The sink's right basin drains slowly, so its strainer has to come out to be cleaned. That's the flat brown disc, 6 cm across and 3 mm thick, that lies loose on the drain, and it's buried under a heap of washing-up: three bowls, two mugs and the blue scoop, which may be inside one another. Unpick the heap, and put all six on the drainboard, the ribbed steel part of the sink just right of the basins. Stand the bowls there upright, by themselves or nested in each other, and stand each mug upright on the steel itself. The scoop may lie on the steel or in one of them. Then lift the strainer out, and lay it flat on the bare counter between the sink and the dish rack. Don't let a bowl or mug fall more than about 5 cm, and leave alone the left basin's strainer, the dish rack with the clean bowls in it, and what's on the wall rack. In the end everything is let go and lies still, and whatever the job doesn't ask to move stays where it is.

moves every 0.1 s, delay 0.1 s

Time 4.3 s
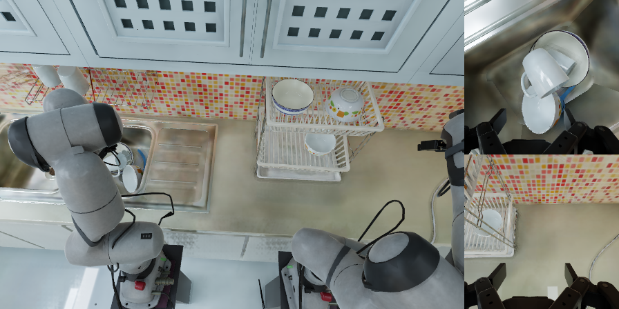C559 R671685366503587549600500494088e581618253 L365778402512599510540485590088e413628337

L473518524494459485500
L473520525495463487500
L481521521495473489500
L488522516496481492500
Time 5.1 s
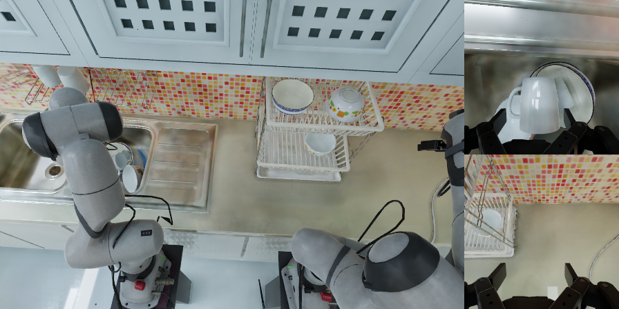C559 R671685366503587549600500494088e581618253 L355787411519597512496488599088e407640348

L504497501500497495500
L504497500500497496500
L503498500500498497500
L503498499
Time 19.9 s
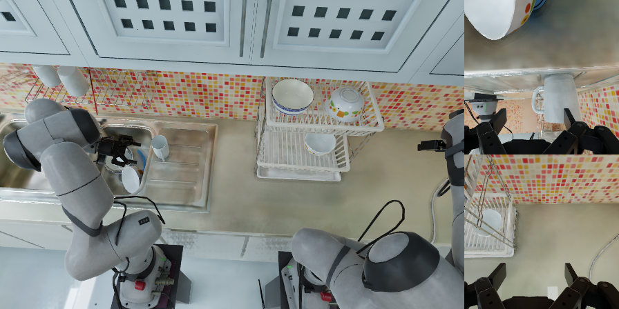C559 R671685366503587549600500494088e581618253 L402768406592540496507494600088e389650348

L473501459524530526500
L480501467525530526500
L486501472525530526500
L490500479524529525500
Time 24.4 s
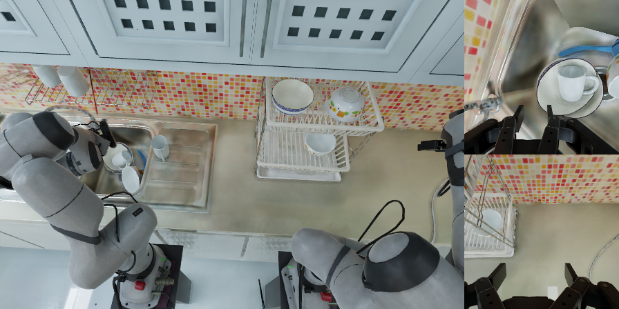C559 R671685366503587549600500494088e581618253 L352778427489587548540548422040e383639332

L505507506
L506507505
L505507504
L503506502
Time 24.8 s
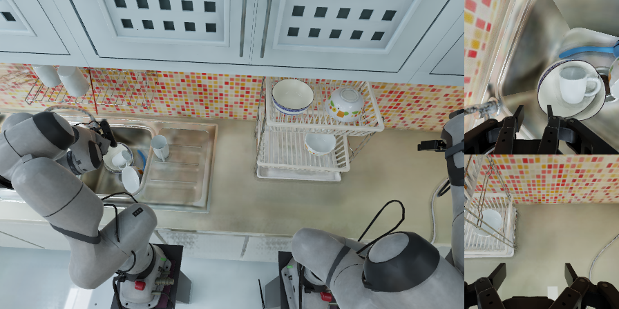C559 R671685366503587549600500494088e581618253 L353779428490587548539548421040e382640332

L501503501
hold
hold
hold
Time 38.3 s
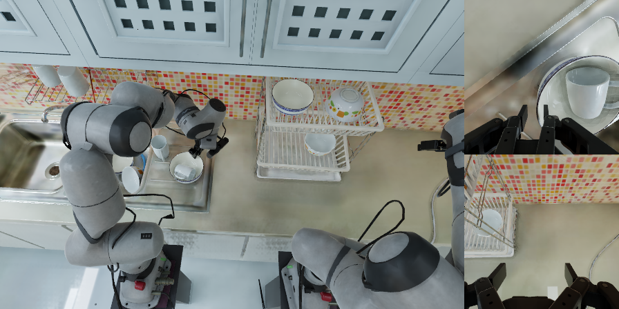C559 R671685366503587549600500494088e581618253 L466772409469595497442479421029e432629340

L502462483496498498500
L494465474494497497500
L481475462492494493515
L472484453491492490515
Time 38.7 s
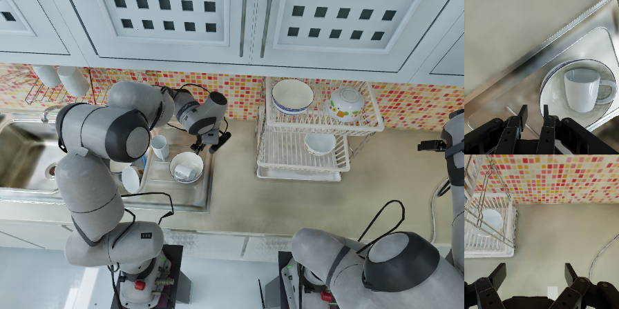C559 R671685366503587549600500494088e581618253 L469764408472596496443481420030e432626334

L467490451489489486540
L468493454490487483536
L476495462492489486534
L484498468495492489527
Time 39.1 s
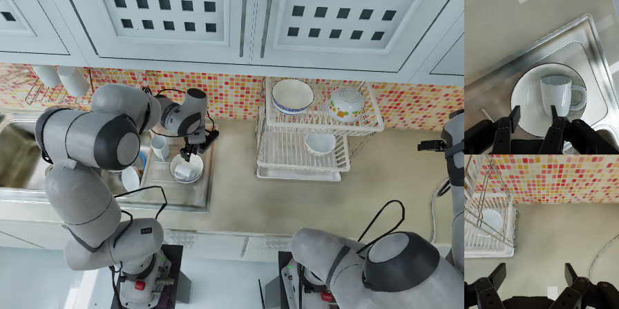C559 R671685366503587549600500494088e581618253 L460762398486598483451479415056e429621327

L494498476497496493518
L501497482498499495508
L503496487499500497500
L503495490
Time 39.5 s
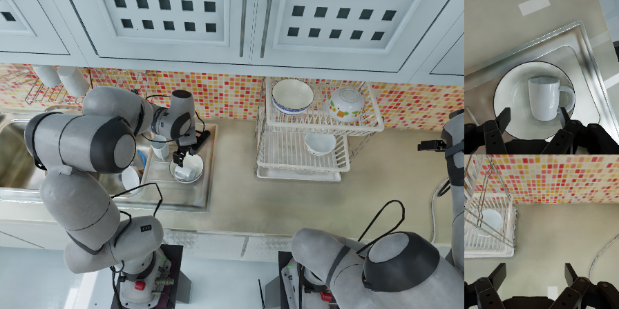C559 R671685366503587549600500494088e581618253 L456763394493598479455478413078e427619323

L502496490
L502496490
L500496492
L499497495
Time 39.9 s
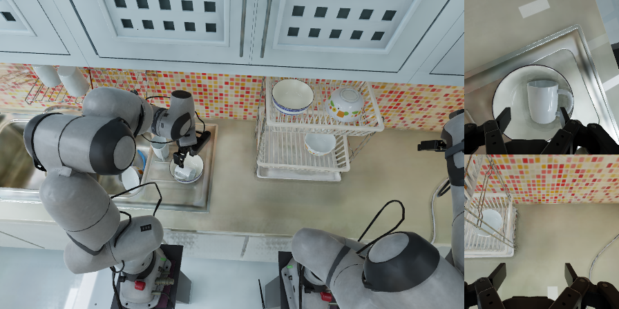C559 R671685366503587549600500494088e581618253 L457762392495598479455479414078e428619322

L499498497
hold
hold
hold
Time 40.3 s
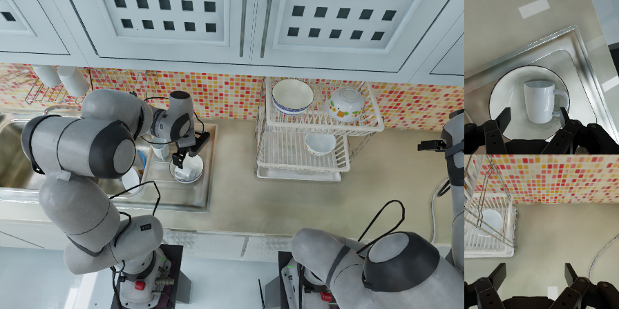C559 R671685366503587549600500494088e581618253 L457761391495598479454479414078e428618320

L501501501
L501501501
L501501501
L501501501
L501501501
L501501501
L501501501
L500507500
L499514499
L498520497
L496524496
L494526496
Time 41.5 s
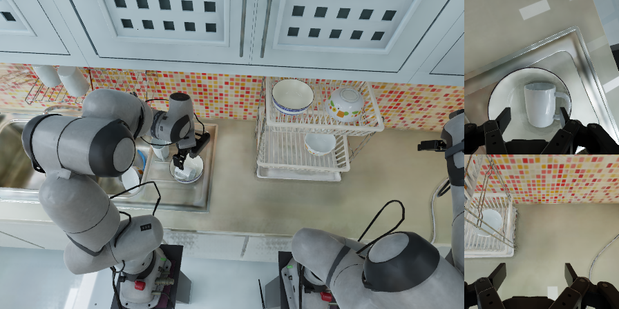C559 R671685366503587549600500494088e581618253 L458764390496598479454480414078e427619322

L492526497500499501500
L492526498
L493525497
L495520498500499503500
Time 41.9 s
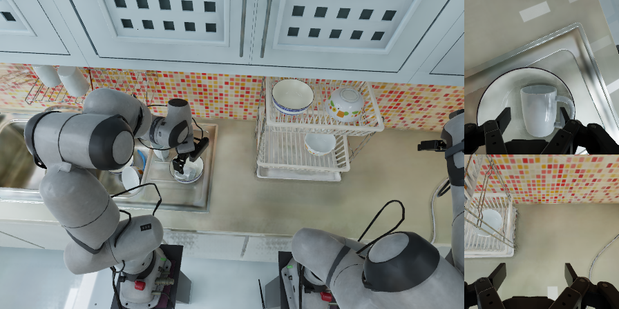C559 R671685366503587549600500494088e581618253 L457770389498598478454480414078e426621326

L496518498500499503500
L496516499500500503500
L496515499501500503500
L496514499501500503500
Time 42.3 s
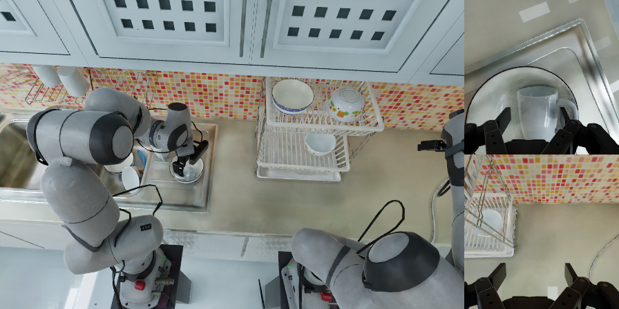C559 R671685366503587549600500494088e581618253 L456774388499597478454480414078e424622329

L497513499501499504500
L497513499501499504500
L497512499501499503500
L497511499501500503500
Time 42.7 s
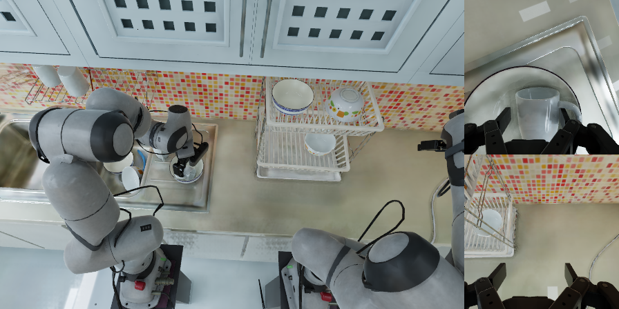C559 R671685366503587549600500494088e581618253 L456777388498598478454480413078e424623331

L496510499500500503500
L496508500500500503460
L496507500501500503460
L496505501501500503460
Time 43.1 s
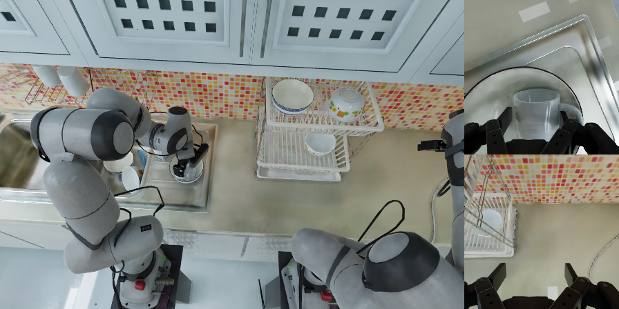C559 R671685366503587549600500494088e581618253 L456778387499597478454479414070e423624332

L496505502501500504460
L496505501501500504460
L496505501501500504460
L496505501
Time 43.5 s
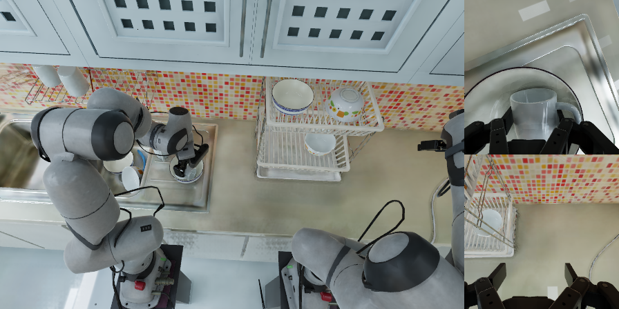C559 R671685366503587549600500494088e581618253 L456779387498598478454479414066e424624332

L496505501
L496505501
L496505501
L496505501
L496505501
L496505501
L496505501
L496505501
L496505501
L496505501
L496505501
L496505501
L496505501
L496505501
L496505501
L496505501
L497496501
L497488501499499502490
L498478501498499504490
L499469500497498505490
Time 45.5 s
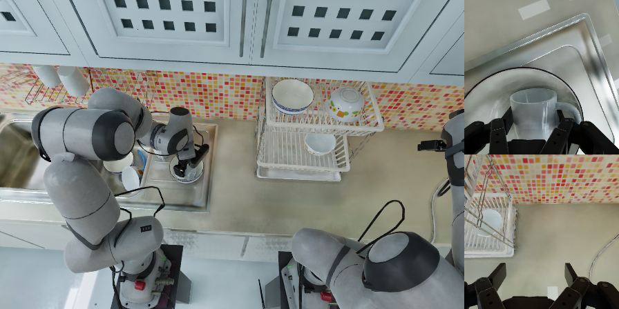C559 R671685366503587549600500494088e581618253 L456778387497598478454479414066e424624331

L502456498493497507490
L505446496491497509490
L507441493488495511490
L508440490486493512490
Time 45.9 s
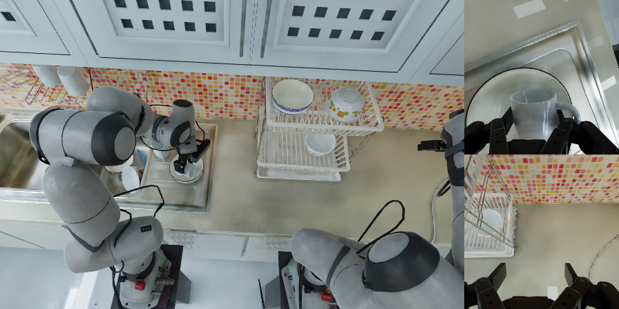C559 R671685366503587549600500494088e581618253 L456770387492596473457472414066e426622328

L504447480485490507490
L500455471484487501490
L488473459485485491490
L477488451488484483490
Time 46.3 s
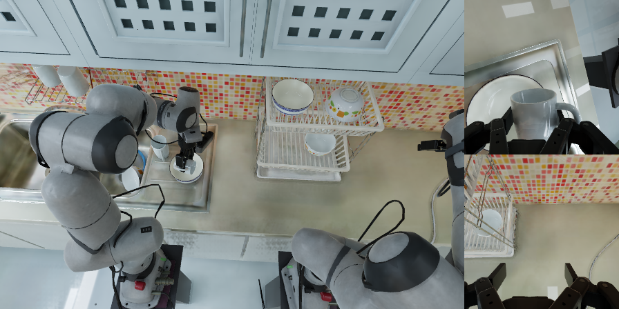C559 R671685366503587549600500494088e581618253 L458757382491591459467458415066e428619324

L466502445491485476490
L459511441493485472490
L459515445496486469490
L462517451499486468490
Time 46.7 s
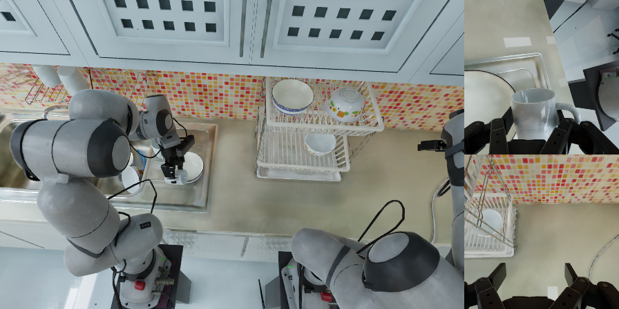C559 R671685366503587549600500494088e581618253 L449759368520583449470455416066e424617319

L467514464501488467490
L471511476501489467490
L477507490501491466490
L482503500500493464490
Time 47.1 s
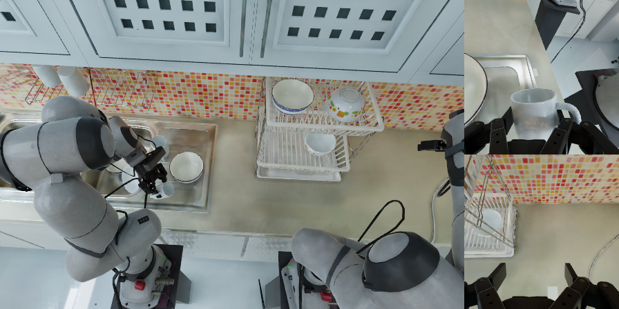C559 R671685366503587549600500494088e581618253 L436764356551572453468465412066e415619319

L484498512501494460490
L483495522501495458490
L480494530502495455490
L478495535502495452490
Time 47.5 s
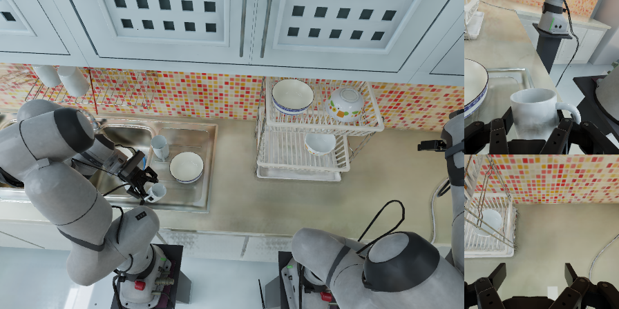C559 R671685366503587549600500494088e581618253 L429765356575550458464478409066e398628327

L478498537502496454490e411592528
L479501538502497456490e416600520
L483505532502499465490
L486508524502501472490
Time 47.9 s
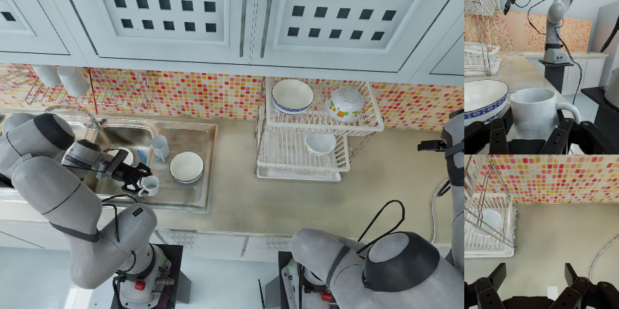C559 R671685366503587549600500494088e581618253 L423765366592514464464497407066e376650336

L490505515501502482490e466556500
L493498508501504489490e479535497
L494491504500504493490
L493487501499503496490
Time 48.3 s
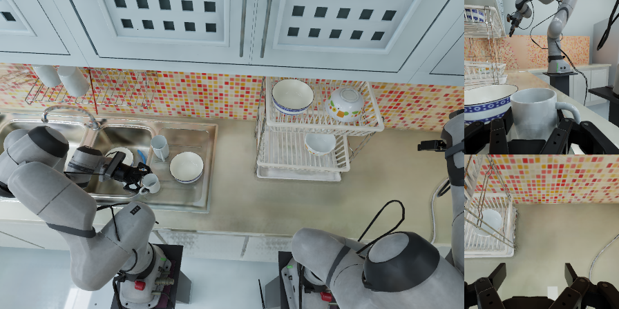C559 R671685366503587549600500494088e581618253 L423770370594502465465504407066e366664337

L494487499498503497490
L495487498498503497490
L496490498498503498490
L498494499
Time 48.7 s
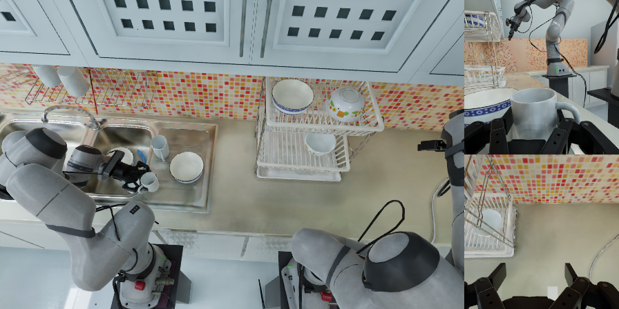C559 R671685366503587549600500494088e581618253 L421767370593500463463504407066e365665336

L499498499
hold
hold
hold
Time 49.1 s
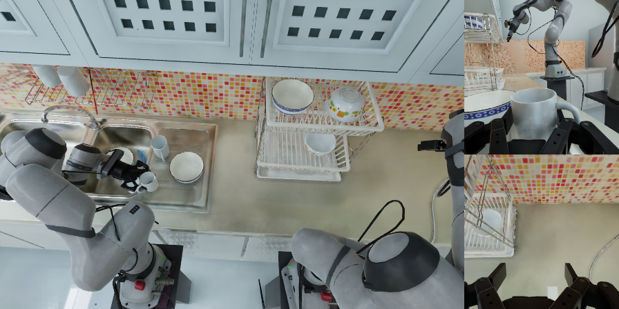C559 R671685366503587549600500494088e581618253 L421766370592499462462503408066e365665336

hold
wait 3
L500505500
L500509500
L500512501501500501490e488514491
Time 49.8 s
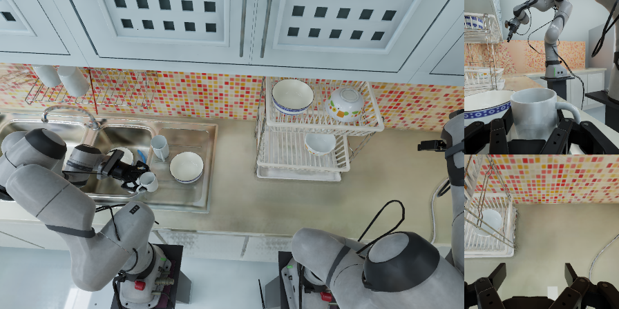C559 R671685366503587549600500494088e581618253 L421767370592499462462503408066e365666336

L500514501e485517487
L500512503
L500514504
L501515504e486517487
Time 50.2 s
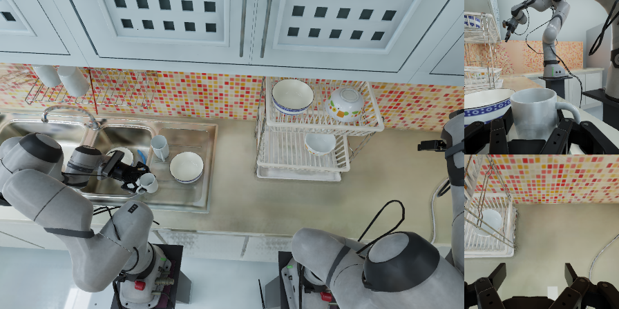C559 R671685366503587549600500494088e581618253 L420769369592498461461504408066e361670333

L503515504e487517487
L504513505
L503512505
L503510504501498502514
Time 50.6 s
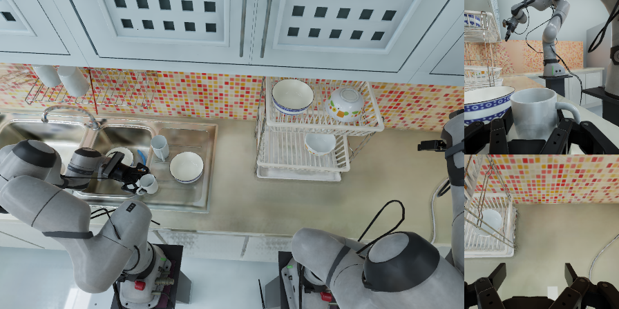C559 R671685366503587549600500494088e581618253 L420771369592499461461504408066e358673330

L504509504501499502512e495507494
L504507504501499502512e496505495
L504507504501499502506
L503508503
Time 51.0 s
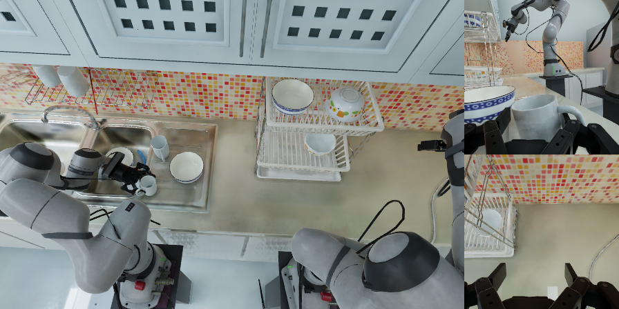C559 R671685366503587549600500494088e581618253 L420771369592498461461504408078e357675329

L503508502
L503505501
L503503501
L502501500
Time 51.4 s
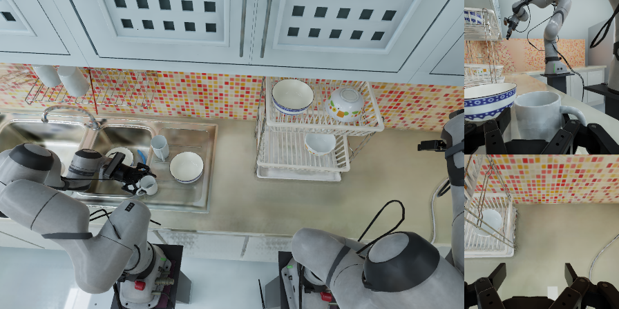C559 R671685366503587549600500494088e581618253 L420773370592500462462504408078e357676328

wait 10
L492500502
L485501505
L477501508
L471500511e493518494
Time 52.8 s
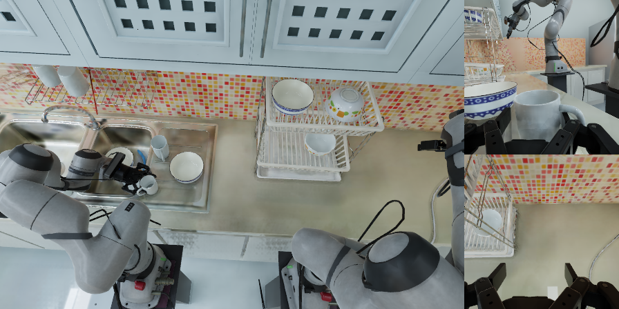C559 R671685366503587549600500494088e581618253 L419774371593502463463505407078e356676328

L469499511e492522493
L469498512
L471501513500499499500
L473503513500499502500
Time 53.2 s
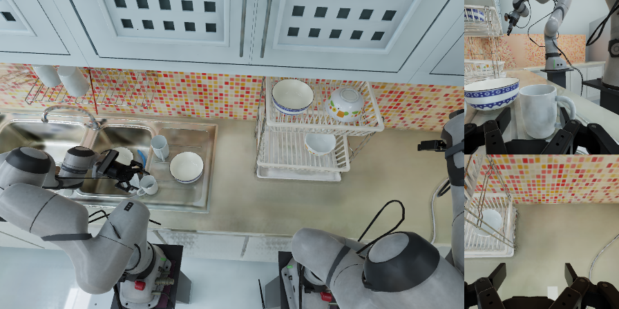C559 R671685366503587549600500494088e581618253 L410774374593505463463504407078e355678326

L474505513501498506500
L474506514502497510500e496497491
L469511517505494518500e498481485
L465515520507491525500
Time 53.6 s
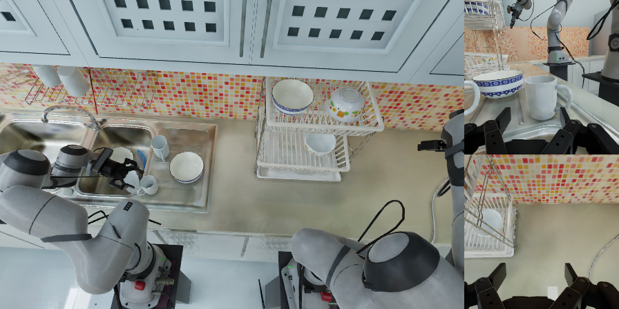C559 R671685366503587549600500494088e581618253 L404777378593513466466504406078e354678324

L461517520508488531500
L461516517509488535500
L461516514508488538488
L461515511508489538488
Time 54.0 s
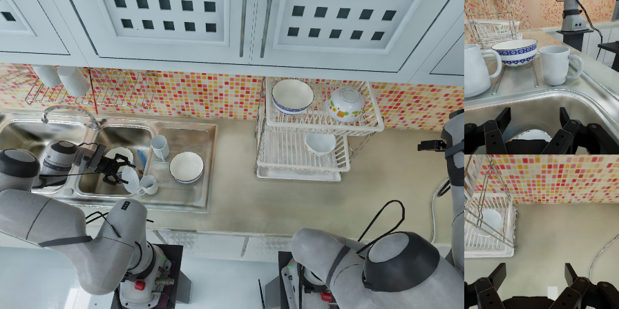C559 R671685366503587549600500494088e581618253 L392784387588544483479505402076e355668319

L462515510507489538481
L461515509507488538490
L461515509507488538482
L461514507507487539491
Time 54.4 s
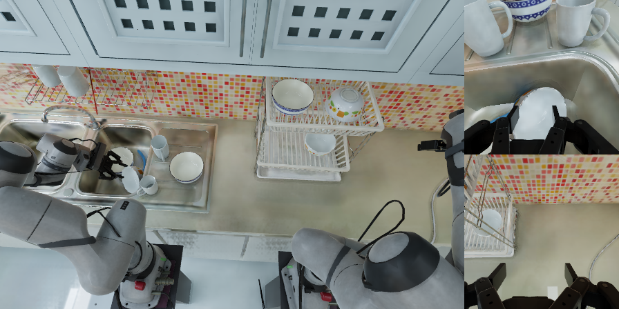C559 R671685366503587549600500494088e581618253 L379791395566575501490510401055e361654317

L461512506507487539486
L461509505507487540494
L465505503506488538495
L469501503506488536500
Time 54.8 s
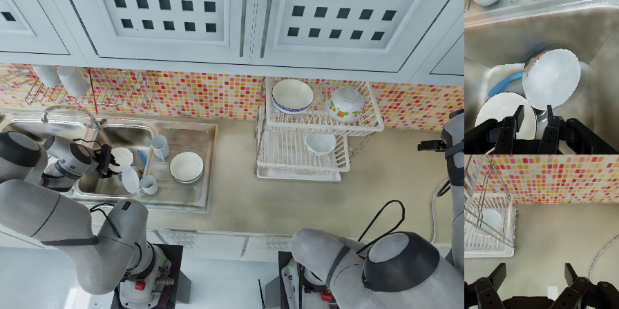C559 R671685366503587549600500494088e581618253 L367796400530593519500520402040e368645319

L478503502504491527500
L485506503502494518500
L490505501500497510500
L490503498499498505500
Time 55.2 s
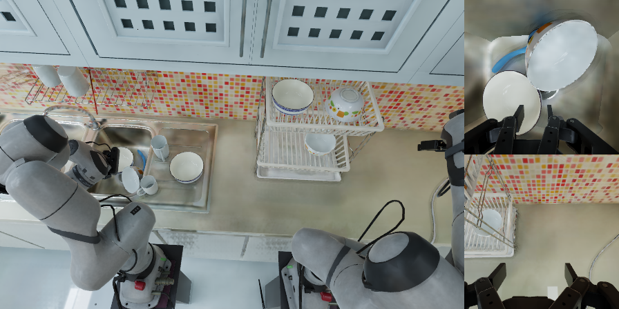C559 R671685366503587549600500494088e581618253 L362798403502596527502527404040e378642331

L490502496499499503500
L491502496
L493502496
L496502497
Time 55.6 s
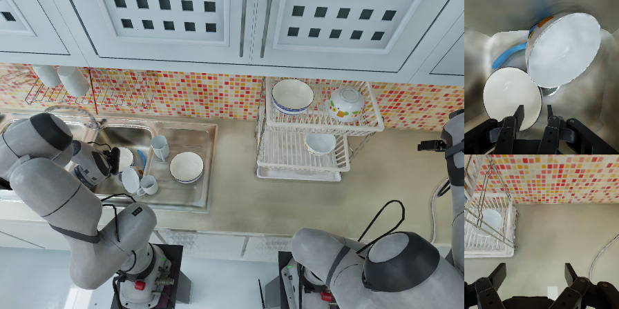C559 R671685366503587549600500494088e581618253 L360798403500596527503527404040e380642333

L497501498
hold
hold
hold
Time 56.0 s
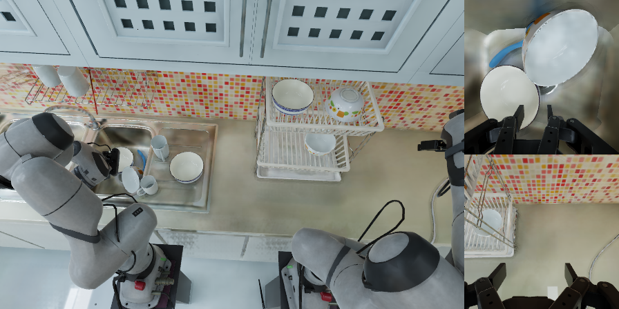C559 R671685366503587549600500494088e581618253 L360799402500597526502526403040e380642333

L499499501
L498499501
hold
hold
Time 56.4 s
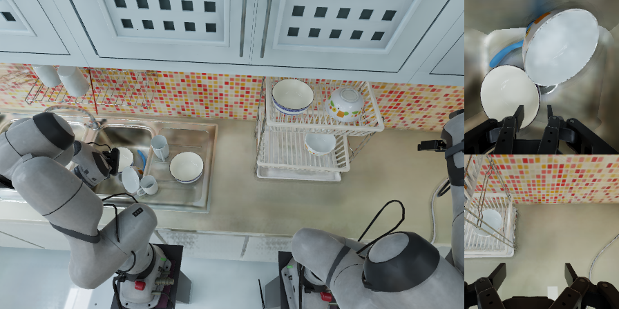C559 R671685366503587549600500494088e581618253 L359799402499597526502526403040e380642333

hold
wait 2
L500511501501500502500
L500521503502500504500
L500532506503500505500
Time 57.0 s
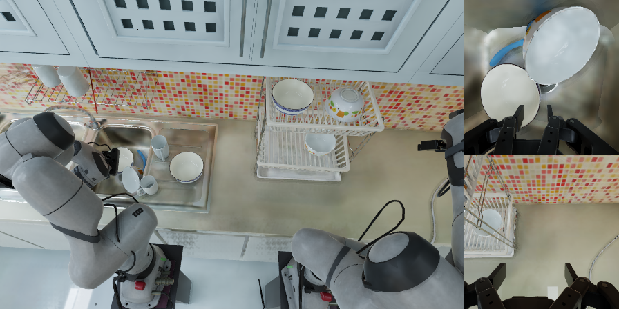C559 R671685366503587549600500494088e581618253 L358799402497596527502527404040e381643335

L502538507503500505500
L501537508503500504500
L498534509502499502500
L496529509
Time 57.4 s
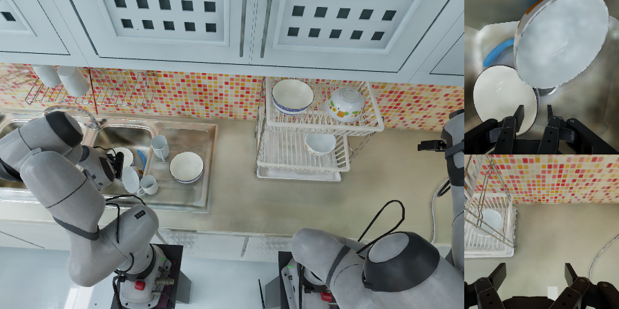C559 R671685366503587549600500494088e581618253 L360806403494596528500528404040e381648340

L494524508
L495521507
L496517505
L498516505
